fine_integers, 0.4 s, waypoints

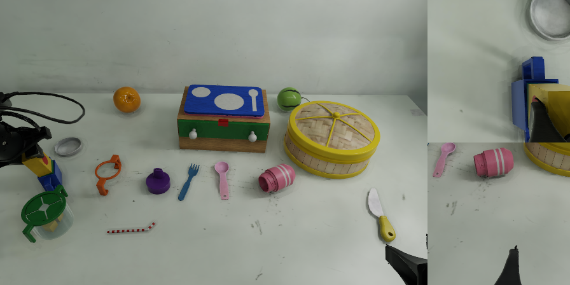R 185 -252 170, 80 19 -57, 23 -97 -1, 59. L 431 397 103, 51 5 -86, 36 -92 17, 28. Camera 12 19 520, 74 -1 -67, -1 -100 1
18468,-25199,17040,-26658,-2997,-13953,5942,43106,39690,10263,29043,6179,8116,2814

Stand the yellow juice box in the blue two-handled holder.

18451,-25215,17011,-26692,-2927,-13809,6012,43345,39682,9549,29870,5956,7523,2547
